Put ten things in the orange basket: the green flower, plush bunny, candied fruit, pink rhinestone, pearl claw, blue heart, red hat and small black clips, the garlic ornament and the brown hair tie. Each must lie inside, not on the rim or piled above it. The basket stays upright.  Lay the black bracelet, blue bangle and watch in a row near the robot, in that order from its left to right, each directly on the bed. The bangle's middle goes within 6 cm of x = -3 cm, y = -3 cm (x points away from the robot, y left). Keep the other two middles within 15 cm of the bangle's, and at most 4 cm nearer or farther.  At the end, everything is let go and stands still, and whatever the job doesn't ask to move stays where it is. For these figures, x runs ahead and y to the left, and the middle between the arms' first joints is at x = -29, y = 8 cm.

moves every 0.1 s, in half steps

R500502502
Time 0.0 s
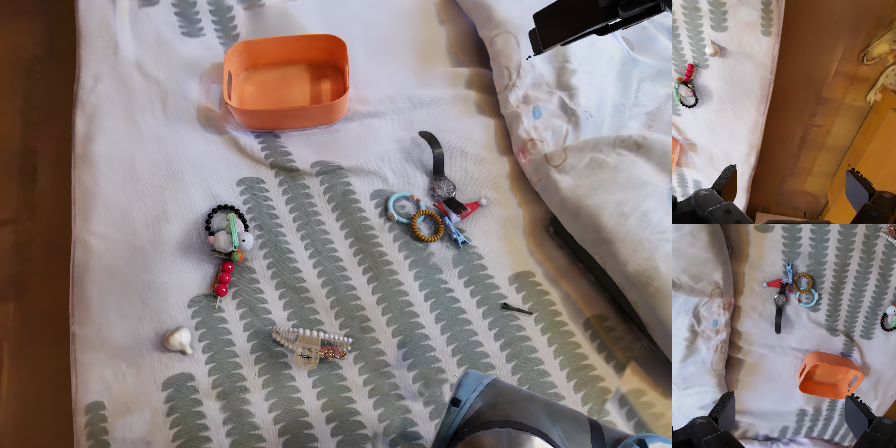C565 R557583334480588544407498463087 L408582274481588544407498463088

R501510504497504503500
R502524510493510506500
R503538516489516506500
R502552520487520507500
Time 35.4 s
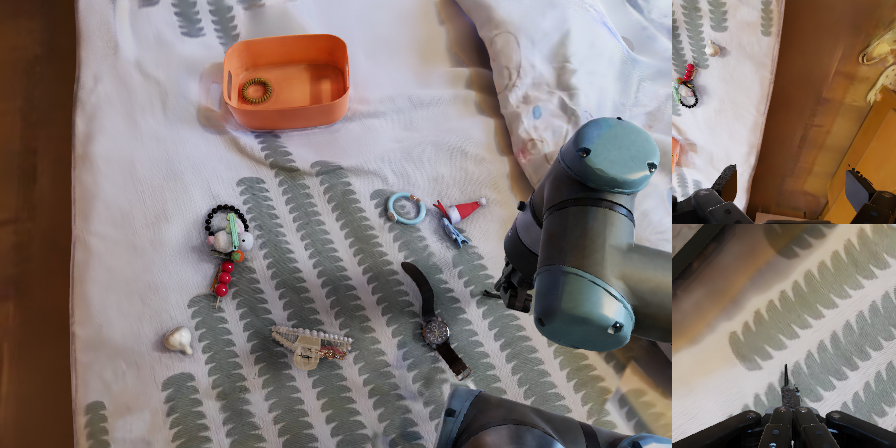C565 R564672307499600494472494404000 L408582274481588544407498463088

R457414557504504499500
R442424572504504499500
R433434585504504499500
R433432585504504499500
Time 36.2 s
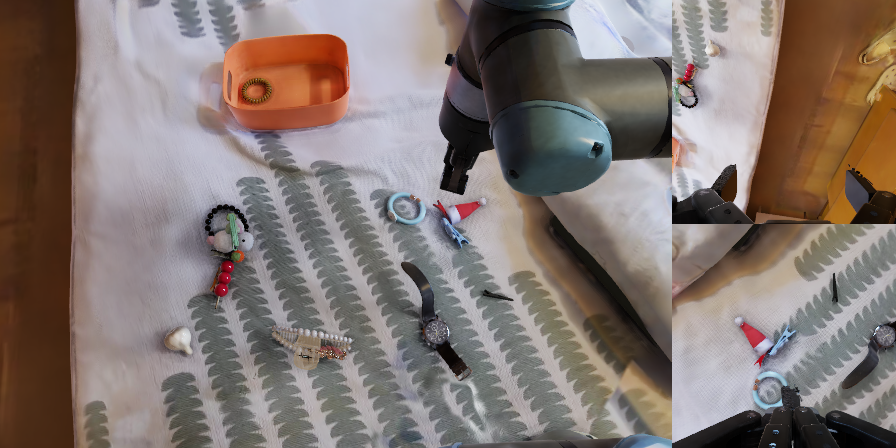C565 R541645335499600499467499405000 L408582274481588544407498463088

R443442574504506499500
R452452560
R474474532
R490490512
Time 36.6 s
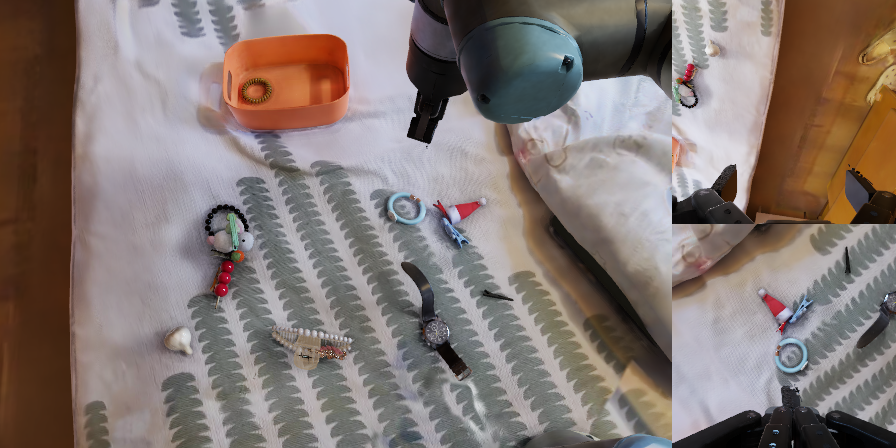C565 R533638345500600500465500406000 L408582274481588544407498463088

hold
hold
R500502500500500498518
R500502500500500498518
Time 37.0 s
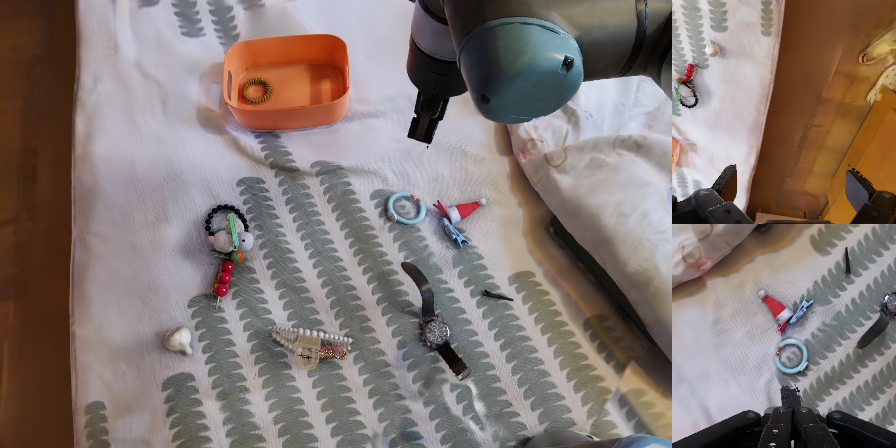C565 R534638345500600500465500406007 L408582274481588544407498463088

R500500500500500500517
hold
hold
hold
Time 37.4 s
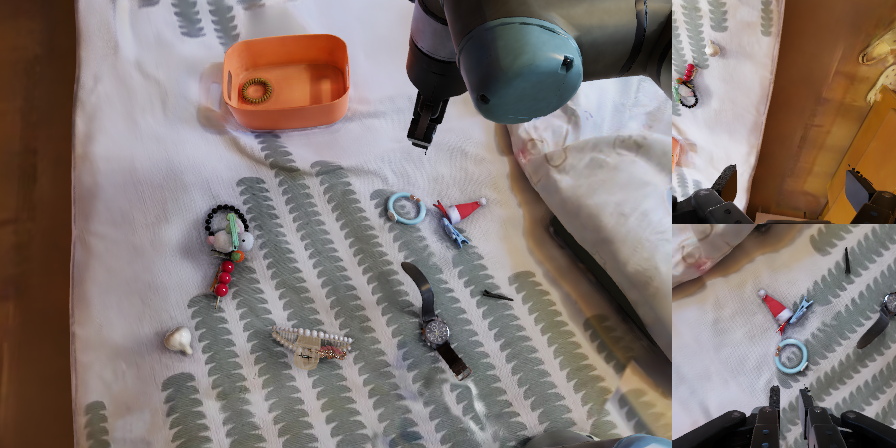C565 R534638345500600500465500406018 L408582274481588544407498463088

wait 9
R509508494
R534530476
R566562448500496500500
R593592420500494500500
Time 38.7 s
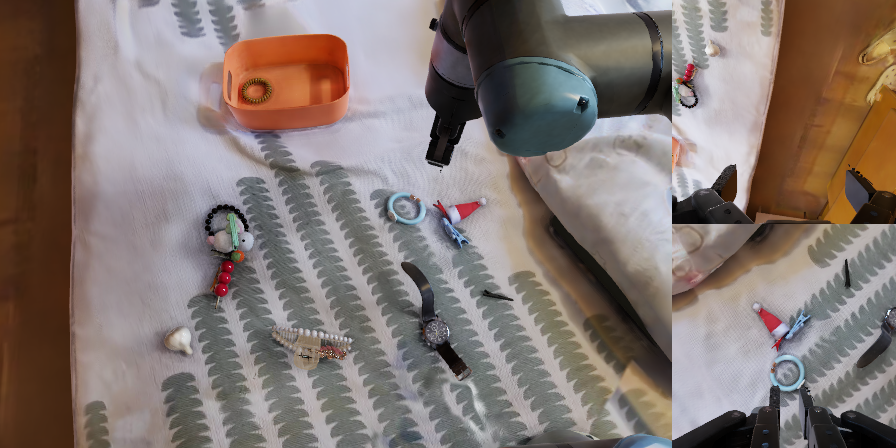C565 R541645339500600500467500406018 L408582274481588544407498463088

R600612396500492500500
R594622379500492500500
R579620374498492500500
R560610380498492500500
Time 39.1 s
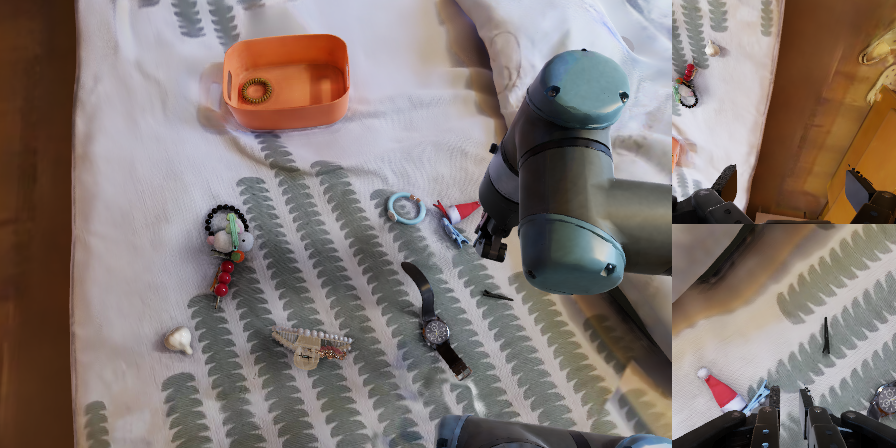C565 R557666318500600500471500404018 L408582274481588544407498463088

R540590401500494500500
R520560434
R508526472
R501506494
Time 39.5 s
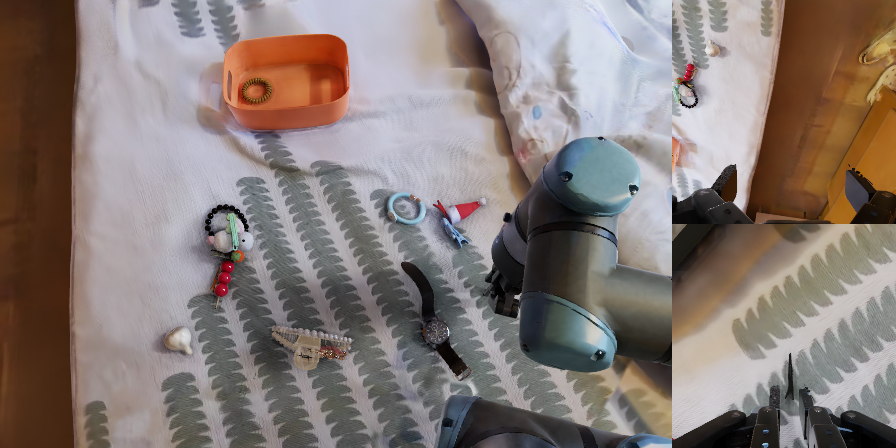C565 R561676307500600500473500404018 L408582274481588544407498463088

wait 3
R502502500
R504502499498498500500
R506502499
R503504497
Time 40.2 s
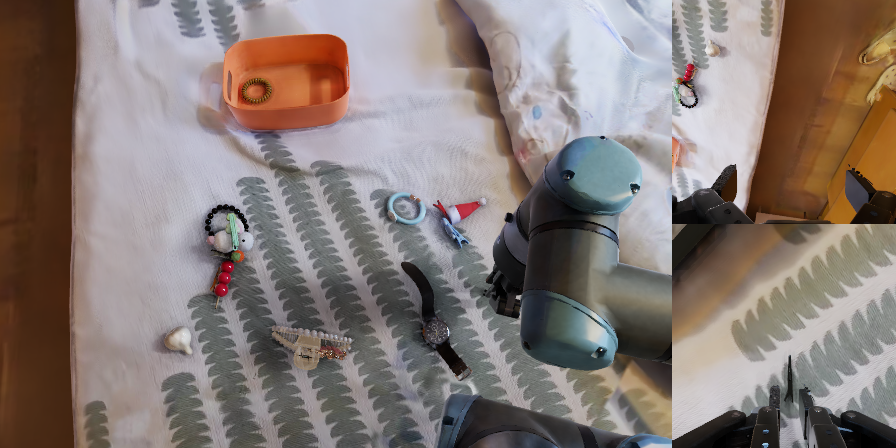C565 R562676307500600499474499403018 L408582274481588544407498463088

R504502499
R504504499498500500500
R505504497
R505504497
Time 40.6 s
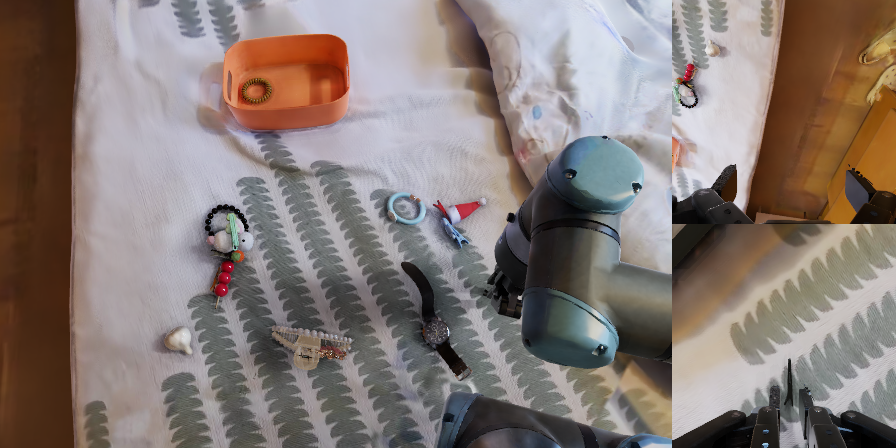C565 R563677306499600499474499403018 L408582274481588544407498463088

R506502499498500498500
R505504497
R505504497
R504502499498500500500
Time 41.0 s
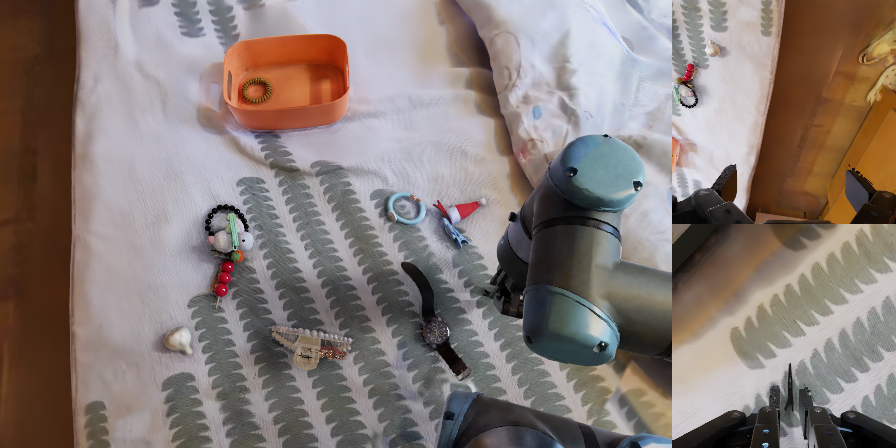C565 R563677306500600498474498403018 L408582274481588544407498463088

R504504499
R504504499
R504504499
R502504498
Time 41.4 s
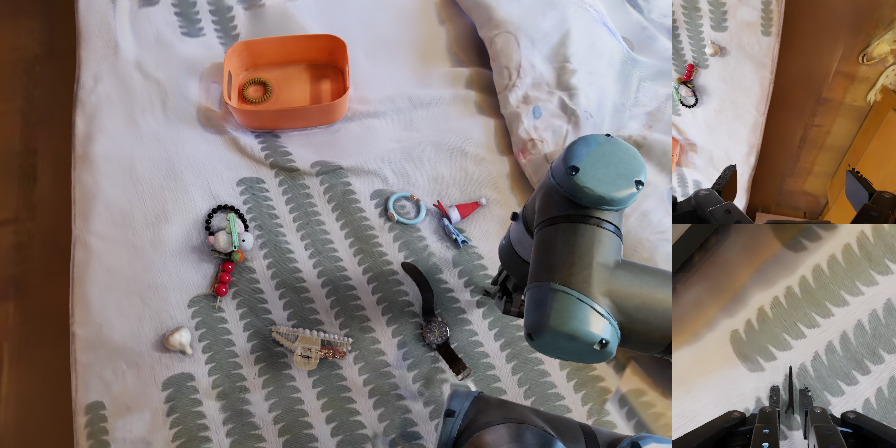C565 R564678306500600497474497403018 L408582274481588544407498463088

R502506498
R503506497498498500500
R503506497
R503506497
